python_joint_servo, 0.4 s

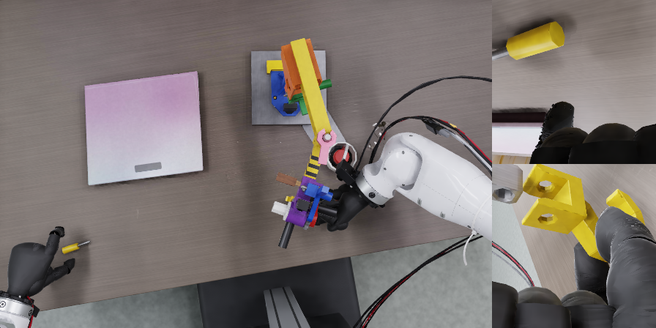R joints -36 -48 -10 -71 -150 38 -64, 328 -68 48, 36 61 -70, 88 -46 5, 7, tips 18 -133 189, 17 -155 186, -2 -123 118, 10 -123 107, 23 -120 99. L joints 57 -9 12 -73 16 -20 49, 318 466 39, 12 -57 -81, 98 19 1, 47, tips -33 111 200, -28 169 199, -27 122 117, -12 121 111, 6 120 104. Camera 347 50 1167, 8 -1 -100, -16 -99 0
right.servo_j([-0.631, -0.844, -0.168, -1.247, -2.618, 0.657, -1.112])
right.gripper.move(0.007)
right.move_thumb(0.018, -0.133, 0.189)
right.move_index(0.017, -0.155, 0.186)
right.move_middle(-0.002, -0.123, 0.118)
right.move_ring(0.010, -0.123, 0.107)
right.move_little(0.023, -0.120, 0.099)
left.servo_j([0.989, -0.157, 0.211, -1.266, 0.285, -0.357, 0.857])
left.gripper.move(0.047)
left.move_thumb(-0.033, 0.111, 0.200)
left.move_index(-0.028, 0.169, 0.199)
left.move_middle(-0.027, 0.122, 0.117)
left.move_ring(-0.012, 0.121, 0.111)
left.move_little(0.006, 0.120, 0.104)

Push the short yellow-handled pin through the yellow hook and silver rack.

right.gripper.move(0.000)
right.move_little(0.024, -0.120, 0.099)
left.servo_j([0.991, -0.160, 0.212, -1.264, 0.284, -0.357, 0.855])
left.gripper.move(0.050)
left.move_middle(-0.027, 0.122, 0.116)
